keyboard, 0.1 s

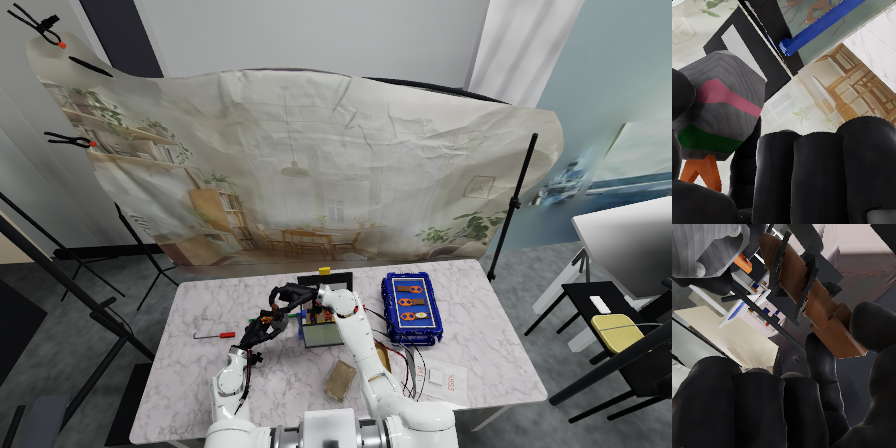R -223 934 529, -66 -4 -75, 76 -1 -66, 21, tips -13 -141 196, -3 -163 188, -30 -137 94, -13 -136 82, 2 -128 80. L -237 1072 534, 99 -1 17, -16 12 98, 43, tips -41 140 190, -30 185 186, -29 139 86, -18 136 76, 1 131 70. Camera 1337, -1 71 70, 100 2 0

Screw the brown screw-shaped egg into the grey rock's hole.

R> d1 f1 w2 i1 j1 x21 L> x21
